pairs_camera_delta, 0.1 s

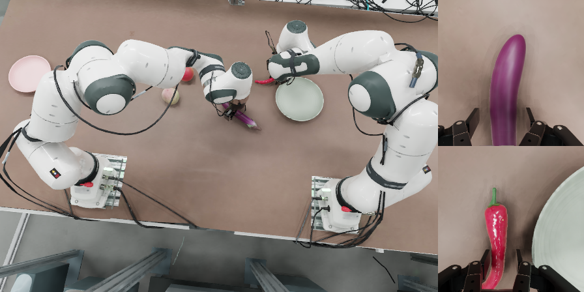R 268 -322 1246, -1 27 96, 60 77 -21, 40. L 75 -155 1199, -1 26 96, 65 -73 21, 69. Camera 1136, 1 -26 -96

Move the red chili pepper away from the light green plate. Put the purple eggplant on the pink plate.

R: position x=-1 y=-4 z=+9 rotation rx=-0.1 ry=-0.1 rz=+0.0 grip=-40 | L: position x=+1 y=+0 z=+2 rotation rx=-0.2 ry=+0.3 rz=-0.1 grip=-41
